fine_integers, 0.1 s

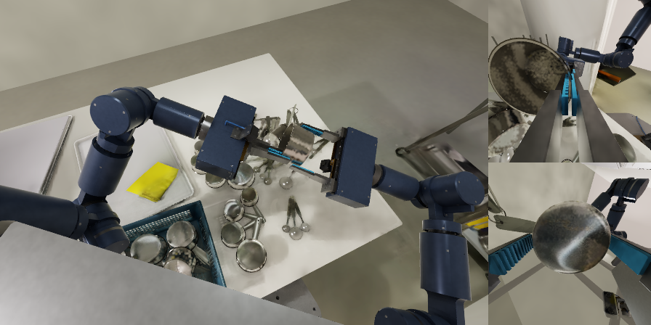R 452 -22 293, 0 97 26, -99 4 -16, 92. L 412 11 301, 0 -97 -25, -100 0 -1, 3. Base. Head 15 60. Camera 152 21 709, 48 14 -87, 27 -96 -1
45214,-2205,29269,-10746,9042,11865,9200,41207,1125,30109,13894,-13992,10882,347,0,0,0,2628,10458

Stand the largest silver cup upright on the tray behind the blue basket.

45208,-3404,28957,-10727,9046,11858,9200,41149,2504,30454,13889,-13981,10883,0,-2,-10,1,2604,10442
